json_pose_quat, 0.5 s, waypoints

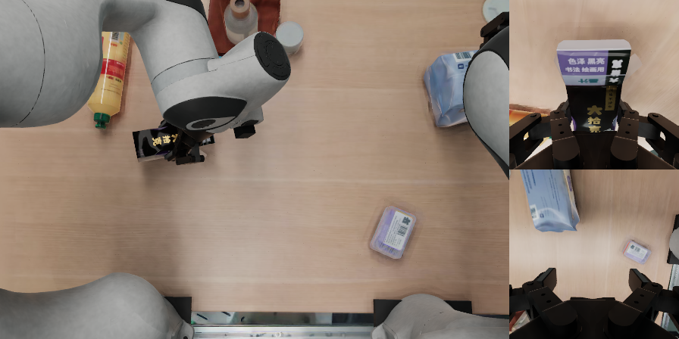R 335 -244 308, 0 1 -100, -100 -2 0, 85. L 341 208 53, -14 56 -82, -97 -23 0, 48. Camera 121 37 900, 19 2 -98, 1 -100 -1
{"right": {"position": [0.335, -0.244, 0.308], "rotation": [0.003, -0.714, 0.701, 0.006], "gripper": 0.085}, "left": {"position": [0.341, 0.208, 0.053], "rotation": [0.187, -0.748, 0.590, 0.239], "gripper": 0.048}}

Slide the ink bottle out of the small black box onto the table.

{"left": {"position": [0.355, 0.193, 0.056], "rotation": [0.240, -0.737, 0.542, 0.324]}}
